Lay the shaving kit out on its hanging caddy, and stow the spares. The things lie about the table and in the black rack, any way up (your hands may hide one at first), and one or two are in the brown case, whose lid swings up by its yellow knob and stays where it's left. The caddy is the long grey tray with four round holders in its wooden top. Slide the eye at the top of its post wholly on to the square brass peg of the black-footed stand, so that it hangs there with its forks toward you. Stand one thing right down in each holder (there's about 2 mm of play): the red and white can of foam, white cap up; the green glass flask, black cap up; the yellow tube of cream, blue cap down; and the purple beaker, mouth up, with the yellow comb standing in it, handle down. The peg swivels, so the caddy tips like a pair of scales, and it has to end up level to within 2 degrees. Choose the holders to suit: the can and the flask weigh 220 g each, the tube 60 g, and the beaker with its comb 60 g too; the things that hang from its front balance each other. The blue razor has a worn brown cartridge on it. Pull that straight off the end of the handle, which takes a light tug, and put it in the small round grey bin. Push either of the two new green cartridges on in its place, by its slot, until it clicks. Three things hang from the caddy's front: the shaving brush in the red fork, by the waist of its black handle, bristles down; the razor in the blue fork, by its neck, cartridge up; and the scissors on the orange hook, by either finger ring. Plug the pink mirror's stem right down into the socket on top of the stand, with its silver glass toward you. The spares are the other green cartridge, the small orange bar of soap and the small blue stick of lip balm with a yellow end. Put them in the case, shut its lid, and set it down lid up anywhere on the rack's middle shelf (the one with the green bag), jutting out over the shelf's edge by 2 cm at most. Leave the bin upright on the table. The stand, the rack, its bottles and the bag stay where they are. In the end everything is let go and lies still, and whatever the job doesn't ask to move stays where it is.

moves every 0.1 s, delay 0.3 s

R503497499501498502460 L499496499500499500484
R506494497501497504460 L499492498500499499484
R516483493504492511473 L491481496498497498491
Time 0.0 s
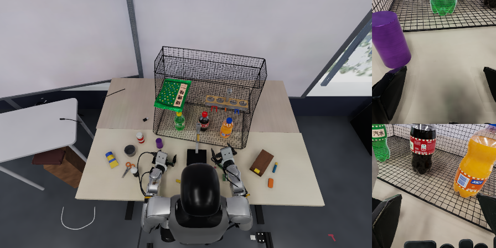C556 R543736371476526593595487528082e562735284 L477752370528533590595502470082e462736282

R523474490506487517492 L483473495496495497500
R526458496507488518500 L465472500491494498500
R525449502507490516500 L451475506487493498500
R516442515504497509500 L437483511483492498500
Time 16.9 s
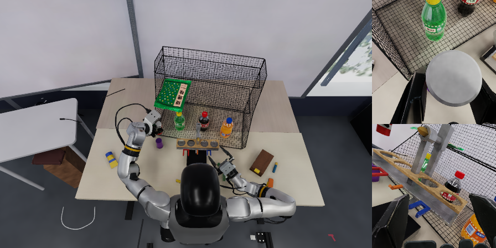C556 R536721351437505578568456558065e592695291 L475707380552572545563504422036e444692322

R533533474480480472500 L568512476500533484490
R535536480478485469500 L559512481500527482490e515522509
R537537486477488467500 L546505487501520484490e513515507
R537535491479491468500 L527501494501511489490
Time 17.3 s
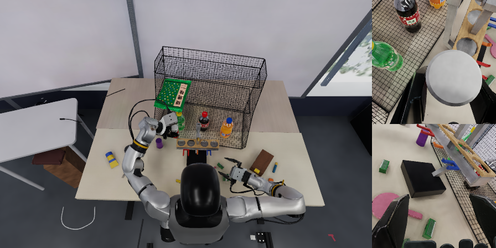C556 R543730341424536554536454581065e592681289 L494708373568570520529500404036e448691326

R536533494481493470500 L517499495500506493490
R528523497487496478500 L506494499501502495490
R521515499491498484500 L504494499500501496490
R515506502496501491500 L504493499500501496490
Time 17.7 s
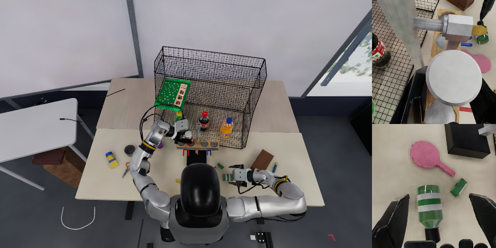C556 R554744333439575523503472596065e591678290 L508713368579561504507497400036e453697328

R509501503499502495500 L504493499500501496490
R507498504 L504493500500501496490
R506498504 L503493500500501497490
R506497504 L502495501
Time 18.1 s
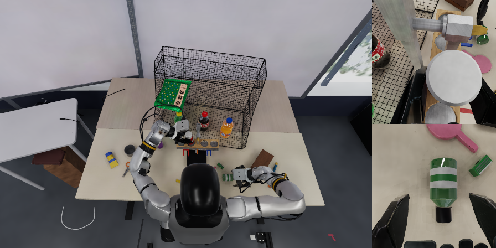C556 R558748332448584515497480598065e591680290 L509713368580560503506497400036e453697328

R506497505 L501497500
R504498504 L501498500
R503499502
R502500501
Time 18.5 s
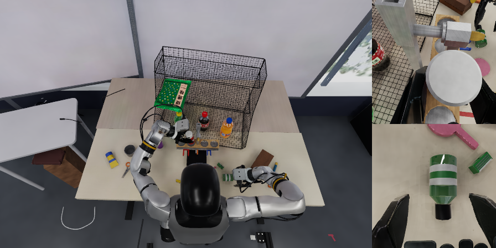C556 R559748332449585516497480598065e591679290 L509712368581558503506497400036e453697328

hold
hold
hold
L500501500
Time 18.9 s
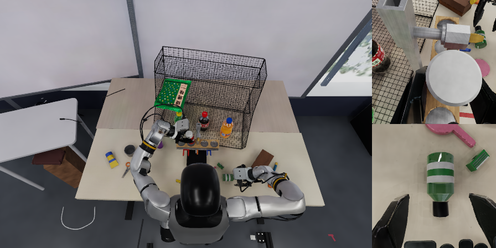C556 R559747333450585517498479598065e591679290 L509711368582558503506497400036e453697328

L501502499501500500490
L502505499
L503507497502499500490
L502508498
L501507498
L499506500
L498507500
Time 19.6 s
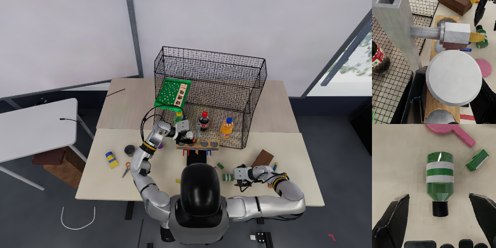C556 R560747333450585517498479598065e591679290 L510713368582558504505499400036e453698328

L498507500
L498507500
L498507500501500501490
L499508500501500503490
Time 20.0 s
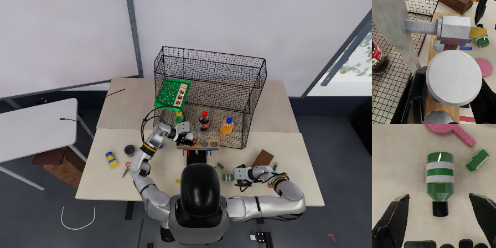C556 R560747333450585517498479598065e591679290 L510715367582557504506499400036e453700327

L502510500
L504513500500499502490
L508515500499499497490
L509515499499500494490
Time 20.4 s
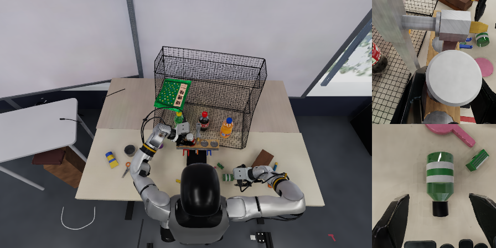C556 R560747333450585517498479598065e591679290 L511716367582558504505500400036e453701327

L508511500500500493490
L505505501501499495490
L502502501
hold
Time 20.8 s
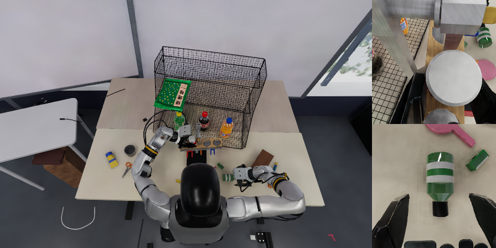C556 R559747333450585517498479598065e591679290 L513720367584555504506498400036e453704327

hold
hold
hold
hold
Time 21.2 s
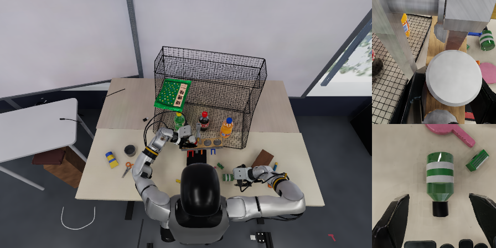C556 R559747333450585517498479598065e591679290 L514721367585552505507499400036e454706326

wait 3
L501500499500501500516
L501500499500501500516
L501500500500500500514
L499502501
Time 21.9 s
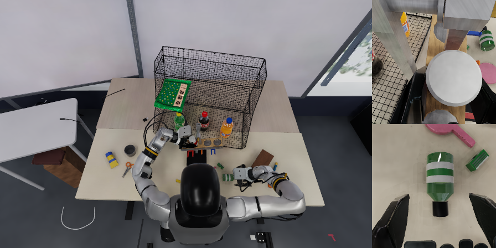C556 R559747333450585517498479598065e591679290 L514721367585552505507499400036e454706326

L499502501
hold
hold
hold
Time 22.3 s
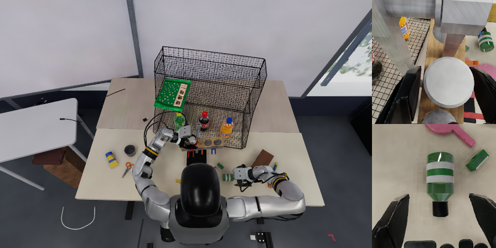C556 R559747333450585517498479598065e591680290 L514721367586551505506499400050e454706326

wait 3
R498503501
R496507502
R492514504500501500500
R489520506
R491518506500502499500
R494514504
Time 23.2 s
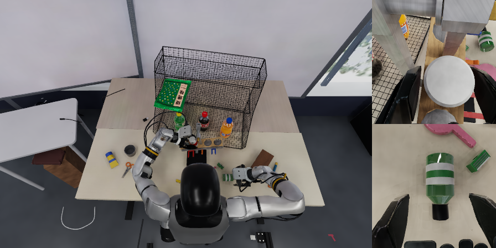C556 R558750334449584517499480598065e592682291 L514721367586551505506499400050e454706326

R499507501
R498503499
hold
hold
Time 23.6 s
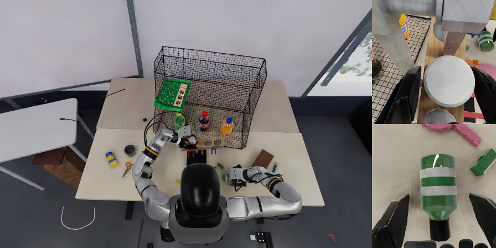C556 R555755336450585518501479598065e592688292 L514721367586551505506499400050e454706326

hold
hold
hold
hold
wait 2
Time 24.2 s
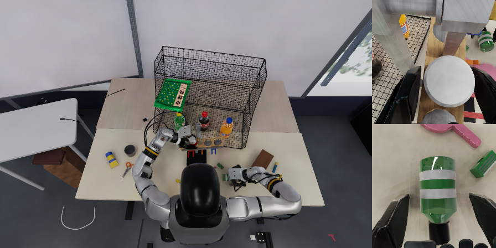C556 R555755336450585518500479598065e592688292 L514721367586551505506499400050e454706326

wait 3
R500501499499500500460
R500501499499500500460
R500500501500500501460
R499499501501500501465
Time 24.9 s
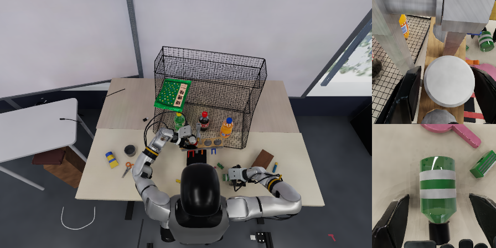C556 R555755335450585518500480598053e592688292 L514721367586551505506499400050e454706326

R499499501501500501464
R499499501500500500464
hold
hold
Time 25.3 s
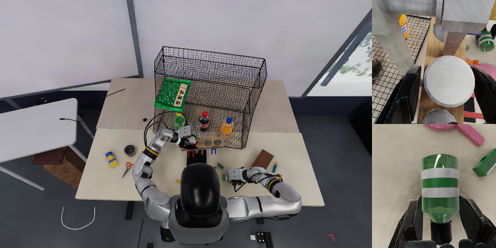C556 R556755335450585518500480598036e592688292 L514721367586551505506499400050e454706326

hold
hold
R500496500 L497499499500500500514
R500493500 L494499499500500500514
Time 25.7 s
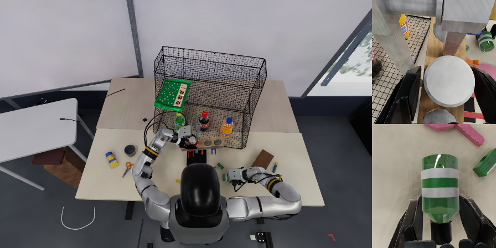C556 R556755335450585518500480598036e592688292 L514721367586551505506499400050e454706326

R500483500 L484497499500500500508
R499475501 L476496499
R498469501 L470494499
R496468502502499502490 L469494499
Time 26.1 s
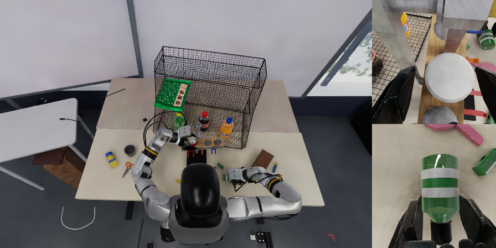C556 R556754335451585517501481598036e592687291 L513721367585552505507499400063e453705326

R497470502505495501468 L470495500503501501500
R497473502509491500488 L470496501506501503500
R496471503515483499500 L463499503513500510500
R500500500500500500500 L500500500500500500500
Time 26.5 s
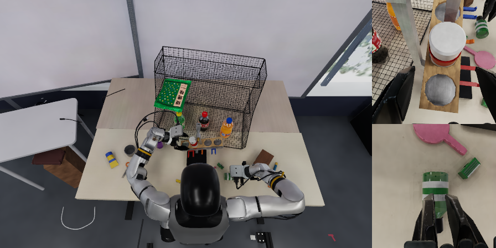C556 R556744336451585518500479598006e591679290 L503720367585553505507500400064e448704323

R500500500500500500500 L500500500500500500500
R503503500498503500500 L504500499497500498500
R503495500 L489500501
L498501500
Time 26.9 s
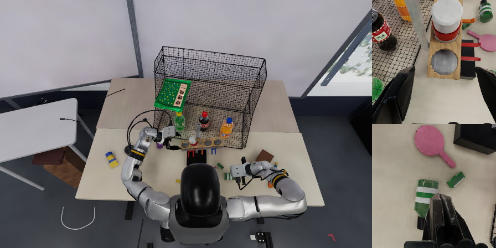C556 R554738336448583520491471595000e589674289 L497719367582557508505506400064e444702320

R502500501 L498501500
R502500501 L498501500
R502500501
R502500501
